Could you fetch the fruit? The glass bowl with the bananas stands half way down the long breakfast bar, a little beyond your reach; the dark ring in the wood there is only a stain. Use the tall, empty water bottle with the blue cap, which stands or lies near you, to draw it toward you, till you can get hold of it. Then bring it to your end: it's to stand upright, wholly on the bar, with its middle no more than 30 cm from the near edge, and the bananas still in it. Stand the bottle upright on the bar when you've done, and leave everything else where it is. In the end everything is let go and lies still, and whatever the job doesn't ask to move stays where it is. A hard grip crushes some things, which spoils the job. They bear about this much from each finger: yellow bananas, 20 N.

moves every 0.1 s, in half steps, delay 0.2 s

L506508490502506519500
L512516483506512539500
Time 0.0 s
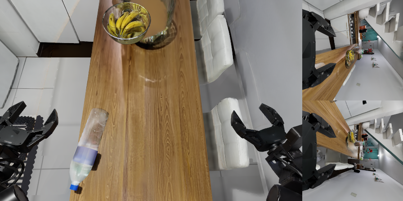C567 R587655315475530592597500526103e580680194 L419653315522527594597501477104e433682194

L517534472504518558500
L521542465504522567500e421468383
L523548460504524572500e415454384
L524552457502524572500
L525552459503524570500
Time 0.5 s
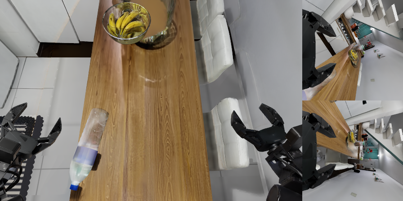C567 R587655315475530592597500526103e580680194 L423656309522529593579551466104e422677177

L526548461505526569500
L522548463503528570500
L521546461503528570500
L519542462505528569500
L522542463504530567500
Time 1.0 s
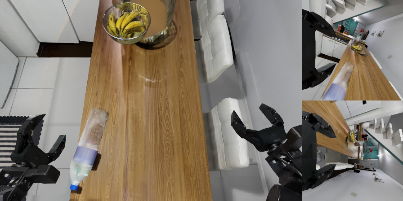C567 R587655315475530592597500526103e580680194 L428666300521537591522589459104e407663159

L522540463504532567500
L522538463505532566500
L522536463505532566500
L524536462505534566500
L525534464505536564500
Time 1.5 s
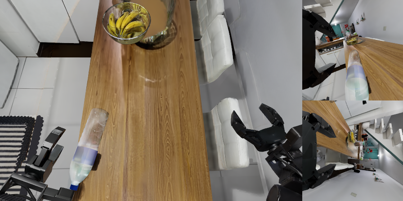C567 R587655315475530592597500526103e580680194 L433674291520544588455584468104e396649154

L524534462505536564500
L525532464505536564500
L526532463504538563500
L525530464505540562500
L525532464505540562500
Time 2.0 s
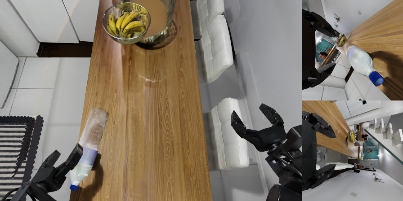C567 R587655315475530592597500526103e580680194 L438682283519551584409542496104e388638154

L524530466504534554500
L522524472503528543500
L515514481500516522500
L509506491498506505500
hold
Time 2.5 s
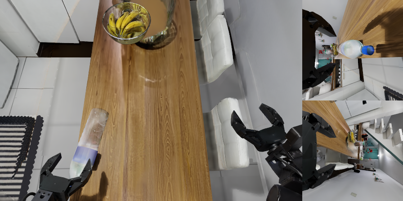C567 R587655315475530592597500526103e580680194 L442687277519555581402501522104e383631158

hold
hold
L501526502
L504552503
L505570502
L507572505497502499500
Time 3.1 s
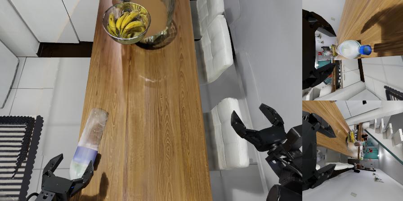C567 R587655315475530592597500526103e580680194 L442694277519555581403500522104e382632161

L507568505
L505558506500504500500
L504544505
L500532504
L502514504502500499460
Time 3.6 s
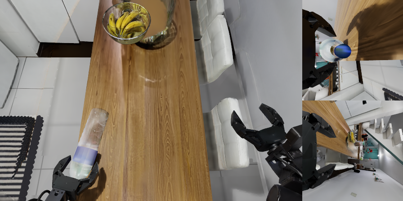C567 R587655315475530592597500526103e580680194 L443708278520556580403500525104e382635165

L499504503502498499460
L501500502500498500460
L501500502500500500460e496496506
L501498502500500500460
L500500500500500500460
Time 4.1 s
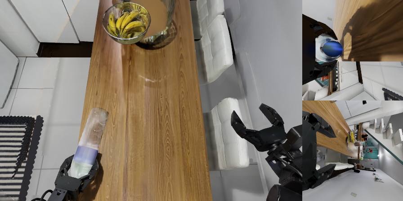C567 R587655315475530592597500526103e580680194 L443710278520556581403500524084e382637166

hold
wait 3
L501472506
L502444513
L509412531501494488490
L511402541500486478490
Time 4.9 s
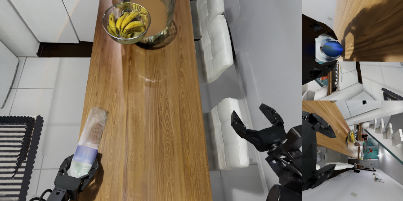C567 R587655315475530592597500526103e580680194 L443705279520556580403501524084e381636168

L512402561500474464490
L513410574500468453490
L514416580502466448490
L513420578502464448490
L517426576501464446490
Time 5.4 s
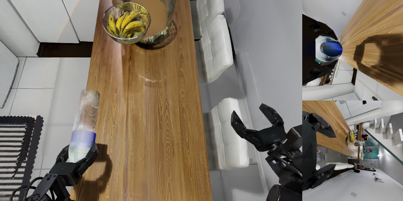C567 R587655315475530592597500526103e580680194 L447685292520553582407536500084e382641173

L520424577502466444490
L519426575502468444490e548576552
L519426575502468444490e559578558
L521428574502470444490
L522428574503470441490
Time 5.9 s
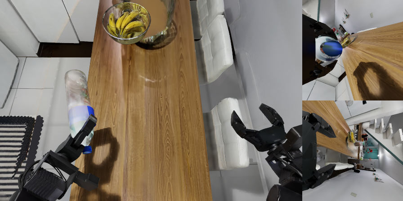C567 R587655315475530592597500526103e580680194 L451670309517547587440575472084e394659185

L521432572502470439490
L525436570502472439490
L525440570502474439490
L525442570502474439490
L523446571500474440490
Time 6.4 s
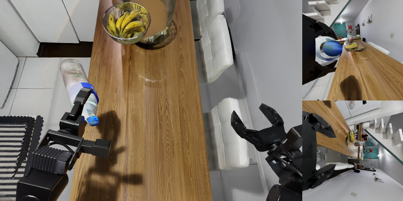C567 R587655315475530592597500526103e580680194 L455657326515539591495592461084e416675201

L525446570501476437490
L524448568501478437490e576490579
L524454568501478437490e563480576
L522456569503478441490
L526460567502480439490
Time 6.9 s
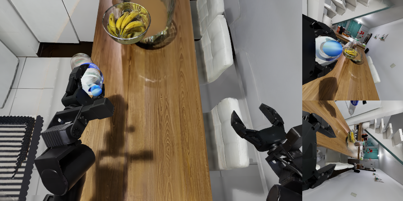C567 R587655315475530592597500526103e580680194 L459647343513533594553577465084e440677219

L523466566501480437490e537464567
L519466566501480437490e504460567
L517468572501482442490
L513470578503482441490
L509478591502482448490
